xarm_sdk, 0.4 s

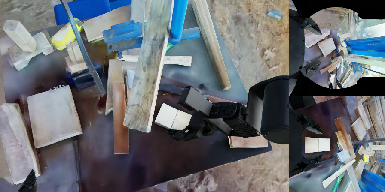R 383 -78 46, 29 50 -81, 87 -49 0, 87. L 266 332 188, 78 -23 -58, -28 -96 0, 108. Camera 166 35 817, 36 -3 -93, -10 -100 0
right.set_servo_cartesian([382.8, -78.4, 46.1, 179.7, -35.6, 60.6])
right.set_gripper_position(684)
left.set_servo_cartesian([266.1, 331.5, 187.7, 179.7, -54.2, -15.9])
left.set_gripper_position(850)

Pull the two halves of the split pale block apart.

right.set_servo_cartesian([391.7, -61.8, 20.3, 179.7, -35.8, 60.5])
right.set_gripper_position(690)
left.set_servo_cartesian([265.8, 331.4, 187.8, 179.8, -54.2, -16.0])
